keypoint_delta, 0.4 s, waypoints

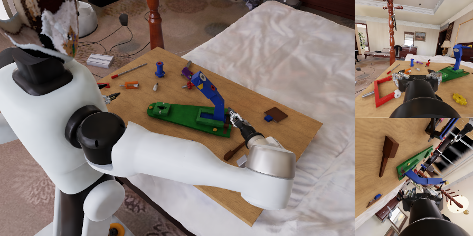R 213 765 824, -28 12 95, -69 -72 -11, 31. L -280 805 1012, 71 13 69, 70 -9 -70, 101. Camera 1003, 0 70 72, 100 0 0

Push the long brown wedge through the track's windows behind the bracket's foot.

R466504471534470509562441510
